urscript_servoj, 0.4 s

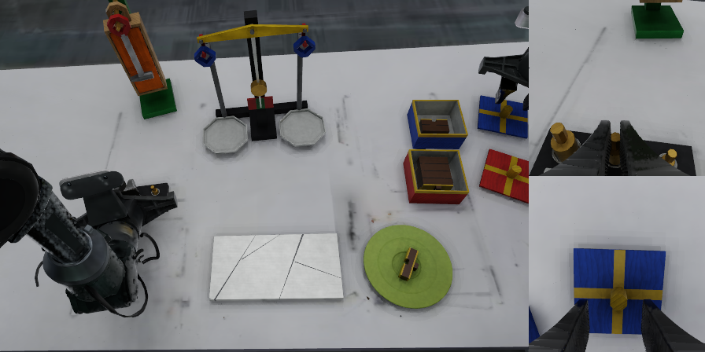R joints -12 124 -97 -1 56 6, 461 -412 59, 17 -7 -98, -34 -94 0, 36. L joints -31 116 -18 -42 -67 -8, 334 256 39, 87 19 -45, 22 -97 1, 7. Camera 17 -2 569, 52 5 -85, -2 -100 -7
servoj([-0.2160, 2.1672, -1.6873, -0.0236, 0.9750, 0.0973]) # right
rq_move(159) # right
servoj([-0.5469, 2.0235, -0.3114, -0.7253, -1.1628, -0.1388]) # left
rq_move(237) # left

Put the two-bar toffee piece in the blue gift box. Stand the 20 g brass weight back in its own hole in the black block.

servoj([-0.2234, 2.1635, -1.6821, -0.0196, 0.9819, 0.1100]) # right
rq_move(161) # right
rq_move(255) # left
